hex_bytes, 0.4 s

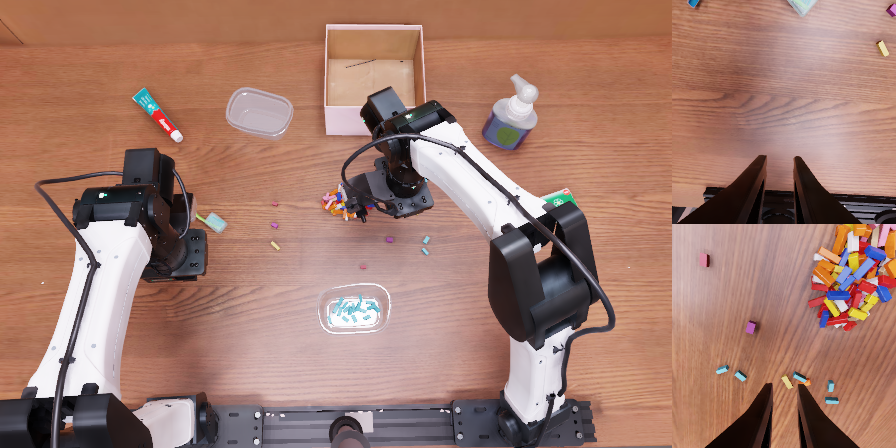R 104 824 334, 1 100 0, -30 1 95, 15. L -232 769 201, 1 100 -1, 100 -1 6, 19. Camera 909, 0 94 34, 100 0 0

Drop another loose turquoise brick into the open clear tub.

6B998C8C0800800808D2F800800800800800800C91
